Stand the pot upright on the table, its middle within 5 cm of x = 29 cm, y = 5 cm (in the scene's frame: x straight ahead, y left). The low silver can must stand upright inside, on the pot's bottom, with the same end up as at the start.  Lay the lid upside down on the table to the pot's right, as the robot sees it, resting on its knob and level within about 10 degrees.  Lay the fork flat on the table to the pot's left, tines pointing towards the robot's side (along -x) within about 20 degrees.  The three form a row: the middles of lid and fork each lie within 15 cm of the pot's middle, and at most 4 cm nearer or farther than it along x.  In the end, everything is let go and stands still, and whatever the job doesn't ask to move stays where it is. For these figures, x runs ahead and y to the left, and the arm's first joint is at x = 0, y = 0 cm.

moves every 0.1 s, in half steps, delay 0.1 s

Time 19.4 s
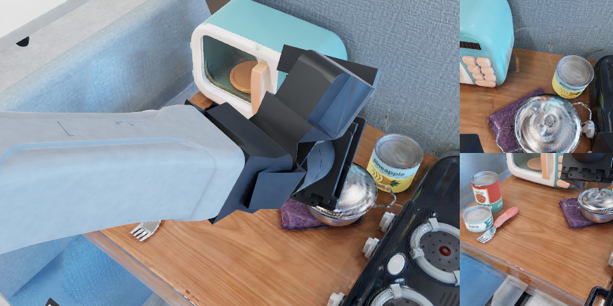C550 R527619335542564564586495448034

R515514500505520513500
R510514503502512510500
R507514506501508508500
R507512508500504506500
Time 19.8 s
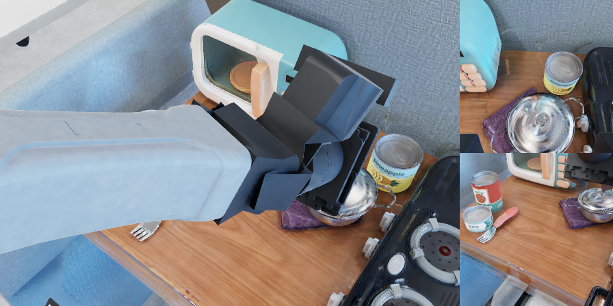C550 R528619334545565562582498442034

R505514507500504506500
R505514507500504506500
R501512504
R503504503
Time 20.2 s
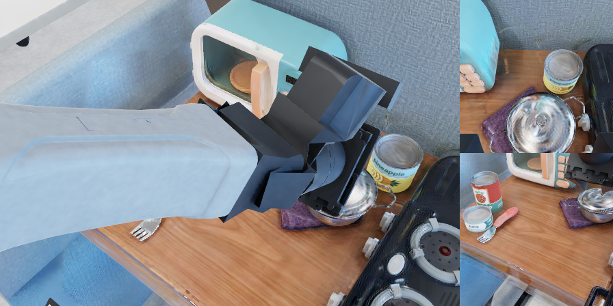C550 R528621335544566561581500441034

R503498503
R503498503
hold
hold
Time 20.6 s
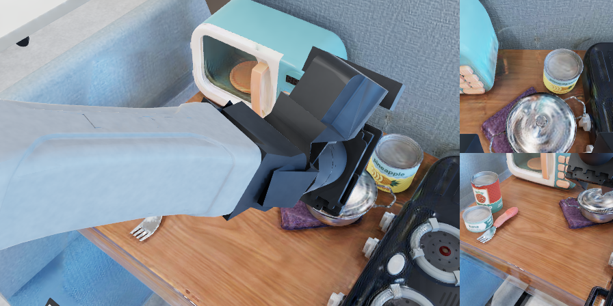C550 R529619336545564562581500441034

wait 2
R508506510511500491500
R516512519523500482500
R509534516526498483500
R494560507520498492500
R491566510521496494500
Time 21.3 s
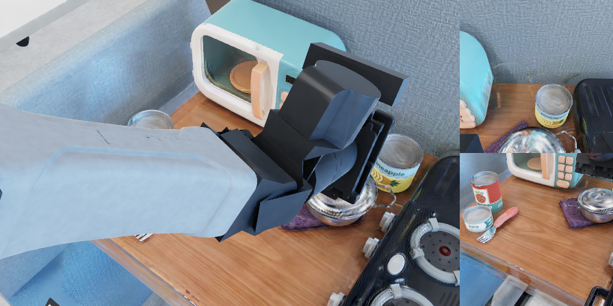C550 R536617341556543570579496439034

R490562513522494495500
R483554505514494503500
R477556501507494508500
R479546502506494504500
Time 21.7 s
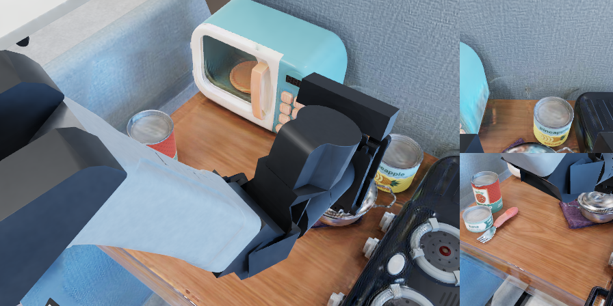C550 R539622343559530575579498439034

R482544503506494504500
R479548502504494505500
R478548500504494505500
R478546500502494506500
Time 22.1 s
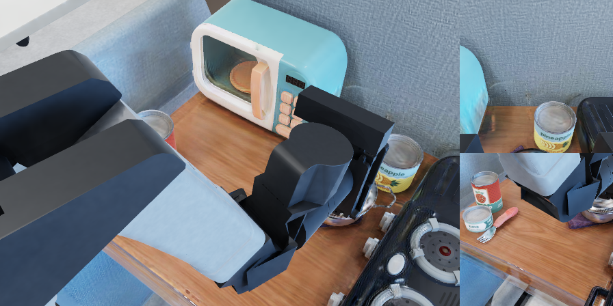C550 R540624345560521577579498439034

R478546500502494506500
R478538498500494506500
R474534495497494508500
R474528495495494509500
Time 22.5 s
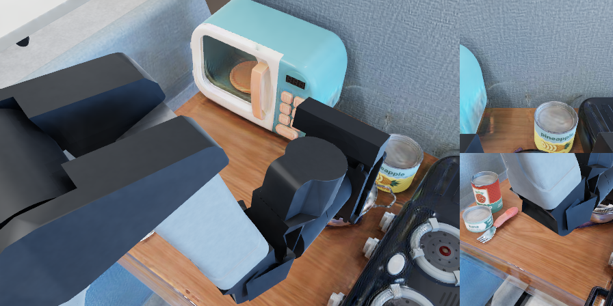C550 R541626346561520577579499438034

R476524494497494508500
R476524494497494508500
R476524494497494508500
R481518497498494505500
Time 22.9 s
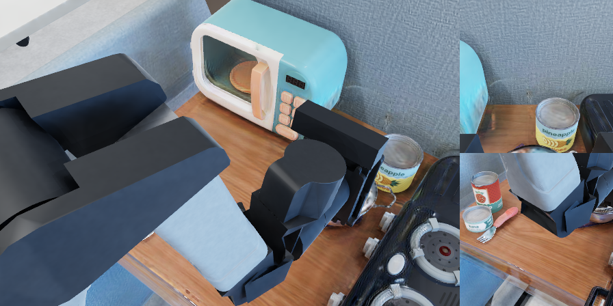C550 R539628345559522578580500440034

R487510499
R494506500
R496504500
R497504499
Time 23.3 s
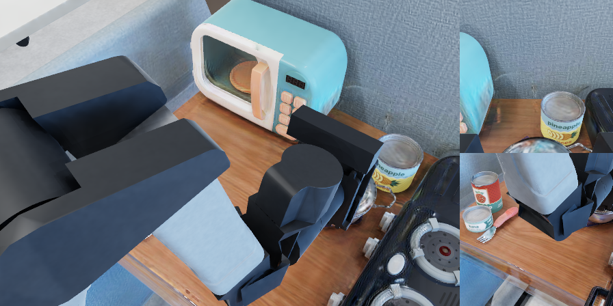C550 R538629345558522579581500441034

R497504499
R497504499
hold
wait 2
R500502500498500501466
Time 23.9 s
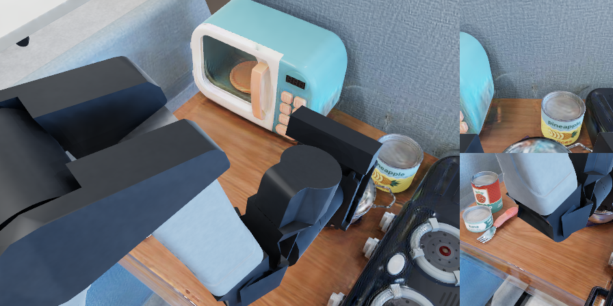C550 R538629345558522579581500441026

R500502500498500501466
R500502500498500501481
R500502500498502501485
R502502499498502501485
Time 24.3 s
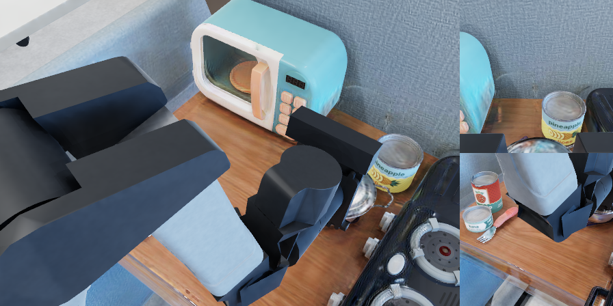C550 R538629345557522579581500441015

R502502499498502501485
R504492499499502498490
R504484499503502497490
R504472500504502494490
R505460502505502491490
R507440501510502487490
R510420503512502482490
R510424503512502482490
R509434505511502485490
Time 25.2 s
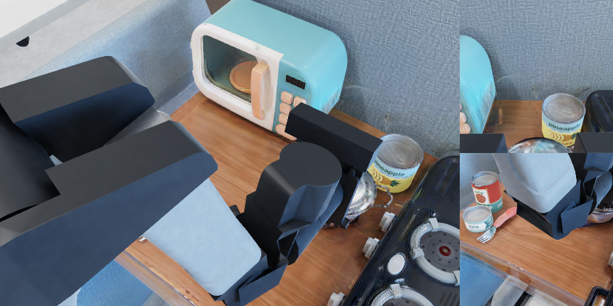C550 R537625345558520579581500441015

R508452503508502488490
R508458503508502488490
R507458501508502488490
R507458501508502488490
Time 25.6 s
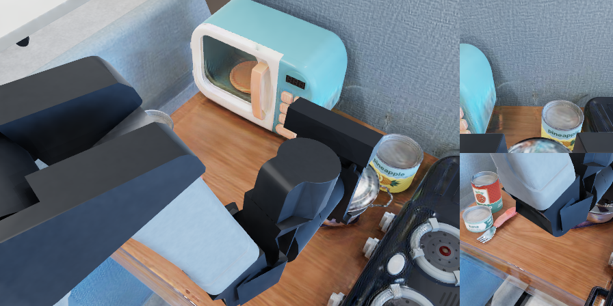C550 R538623345558518579581499441015

R507462501507502491490
R505472502506500493490
R504484500
R503494501
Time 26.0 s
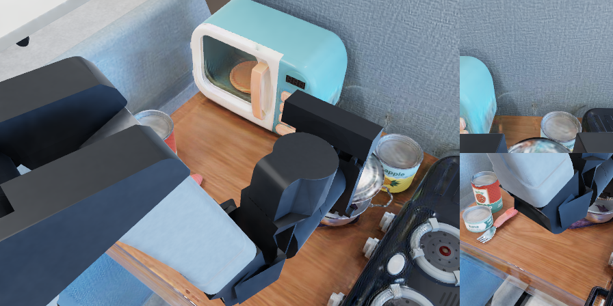C550 R538620346559514580581498441015

R501496502
R501496502
R501496502
hold
hold
R503496501
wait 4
R493496494486494497507
R486494486471488492500
R482482481464480484500
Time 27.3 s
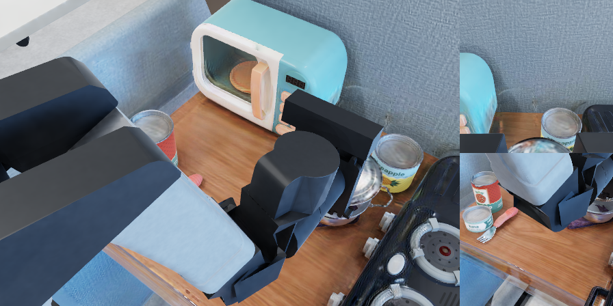C550 R535621343556525579582495443016

R483472485463474478500
R483472485461472477500
R483478485458470476500
R483478485460470475500
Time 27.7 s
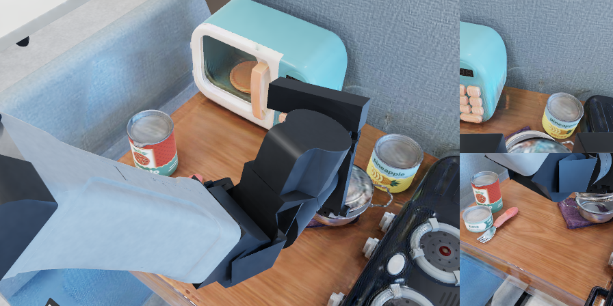C550 R532620340549538578587482454016

R483478485460468475500
R484478487460468475500
R485480489460468475500
R485482489458468476500
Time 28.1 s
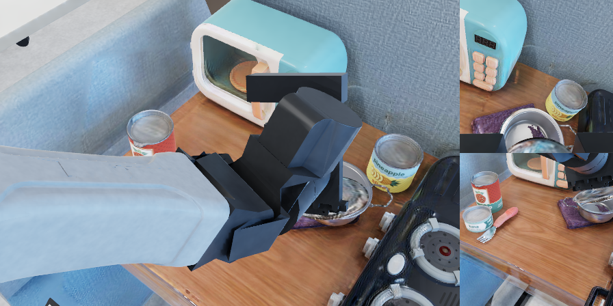C550 R528618335541553574591469472016

R483486490458468476500
R488488486458470476500
R490490485455470475500
R491492482455472475500
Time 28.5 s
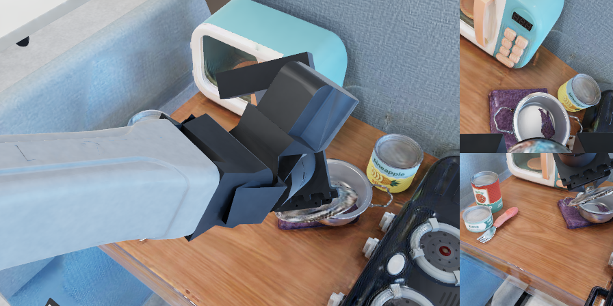C550 R523618331533567566592461494016

R493494483456472477500
R494498479456472477500
R494500481454472477500
R492506480454472477500
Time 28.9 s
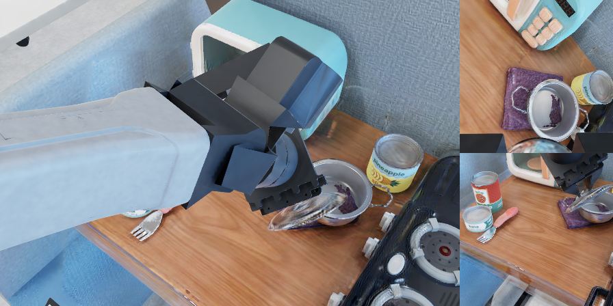C550 R519618328529579554588456517016

R492510480453474480500
R493516477451474481500
R494520479451474481500
R495524478450474483500
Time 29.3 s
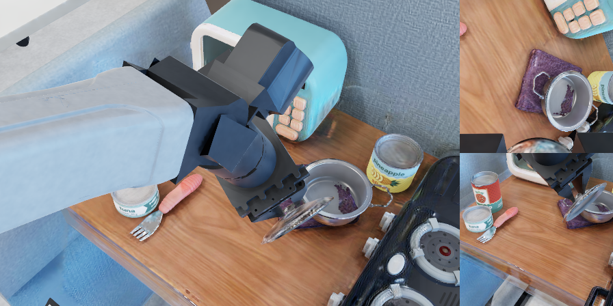C550 R516619325530586541581454538016

R492530475446474485500
R492530475446474485500
R492528475446474485500
R491528473446476485500
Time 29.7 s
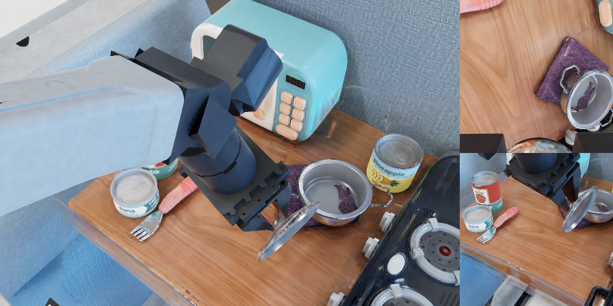C550 R512622321532592521571462560016

R491528471446476485500
R488530470446476485500
R487532468445474486500
R485536463441474487500
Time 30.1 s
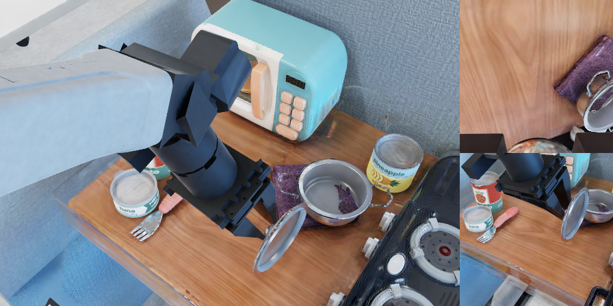C550 R510624319537593507561470573016

R483540457440476490500
R487554462447482496500
R495560472457488500500
R497560475465492503500
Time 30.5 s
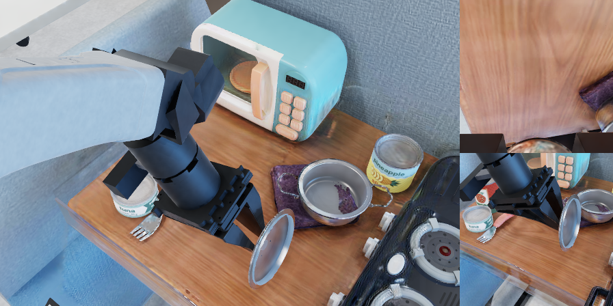C550 R509629316540591489554486583016

R496552480472494505500
R496546484476494505500
R491540489478492505500
R485536491480490504500
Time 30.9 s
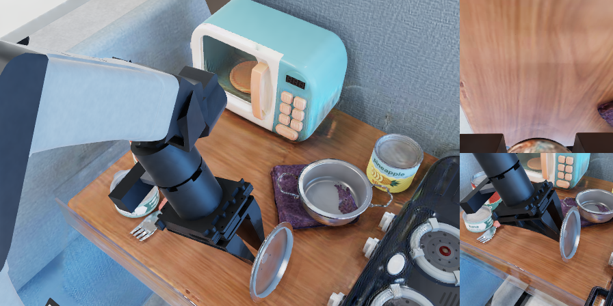C550 R509633315539591484554492584016

R484532493482490503500
R484532493482490503500
R483534490482490503500
R485532489483490505500
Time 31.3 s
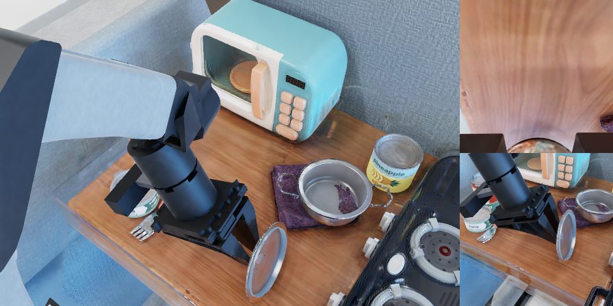C550 R507635317539591483551494586016

R488530487483492505500
R491528484484494504500
R491526484484494504500
R492522486486494503500
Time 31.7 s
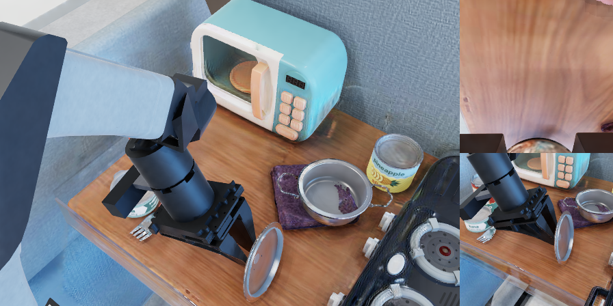C550 R506636317538591483550495587016

R492522486486494503500
R491522484486494503500
R492520486486496503500
R491520489491498504500
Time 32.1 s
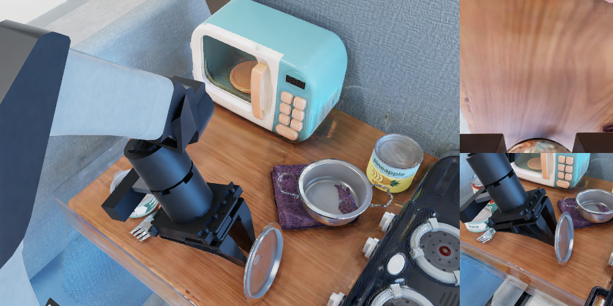C550 R507636316540589480548498588016

R490516491494498507500
R491512493498500505500
R493508499
R494506500
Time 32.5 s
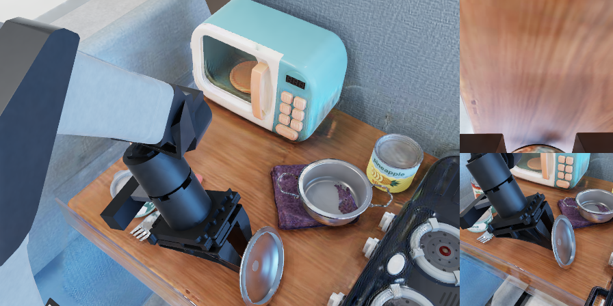C550 R506638315540589477547501588016

R496504501
R496504501
R496502501
hold
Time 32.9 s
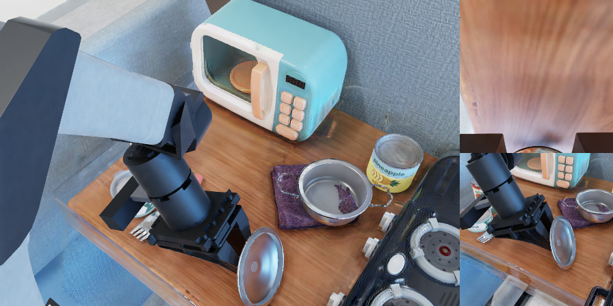C550 R506638315539589478547501588016

hold
R490504506499496503514
R479506513494490502508
R469500519494482500500
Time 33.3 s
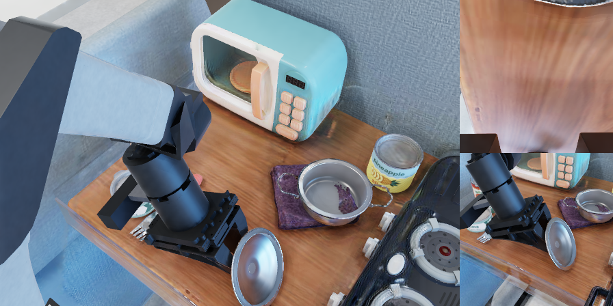C550 R502641317536591478544504590024

R470488521494480496495
R478468520499482492500
R483452517504484490500
R494428517516490487500
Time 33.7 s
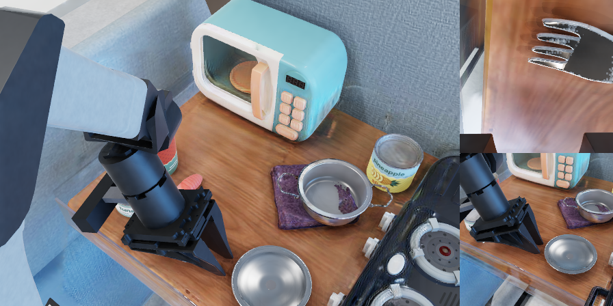C550 R496641318536591478535508593024

R501408519528492484500
R512424508529512486500
R516448496522528491500
R519468488517542495500
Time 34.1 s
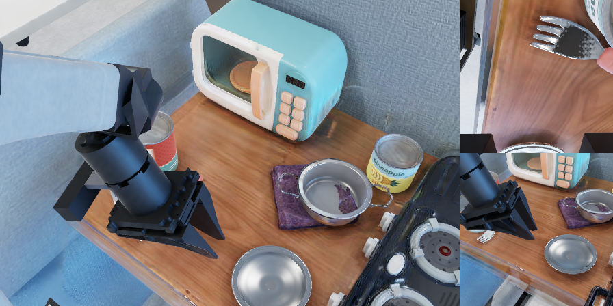C550 R495633318536592486539498592024

R523470493522548495500
R526468500526552494500
R525470497524552495500
R524472495522552495500
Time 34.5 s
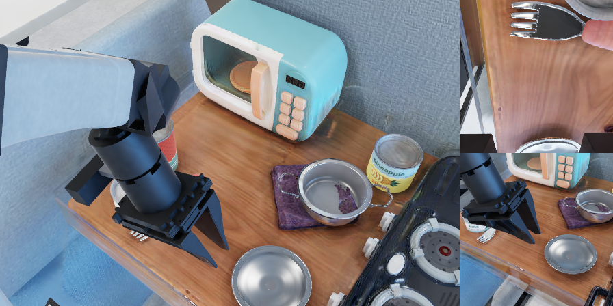C550 R496632316531594486558493581024

R524474495523554497500
R522476495521554498500
R522476495520552496500
R522476495520552496500
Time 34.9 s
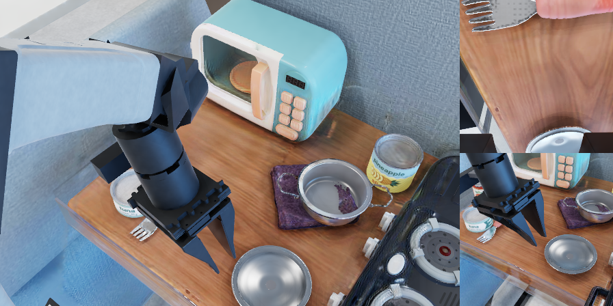C550 R498631314523596487579489560024

R524476495520552496500
R526476494518554497500
R525476492518552497500
R523476493518552497500
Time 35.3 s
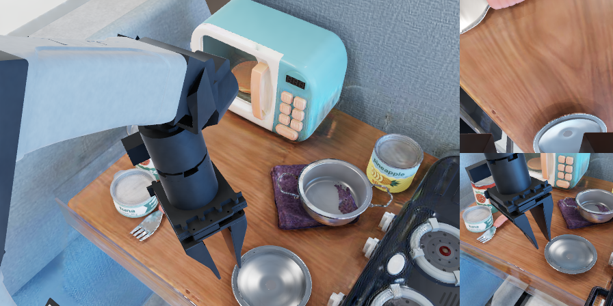C550 R499631312517598489591488539024

R523476493518552497500
R526474494517552495500
R526474494517552495500
R526474494517552495500
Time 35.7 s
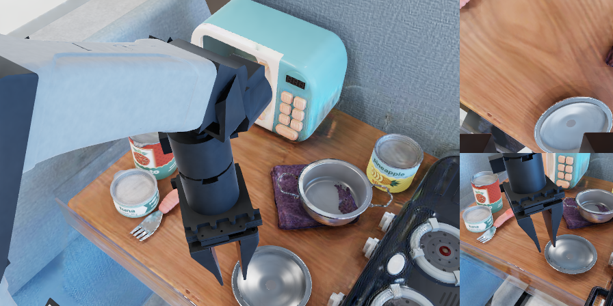C550 R500631309511599492599490514024

R526474494517552495500
R527472493517552495500
R527472493517552495500
R527470493519552494500
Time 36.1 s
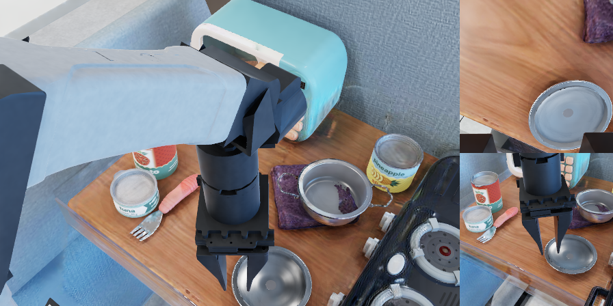C550 R501632307506600496599494487024

R527470493519552494500
R525468497514538492500
R525466497513538490500
R528464495515542490500
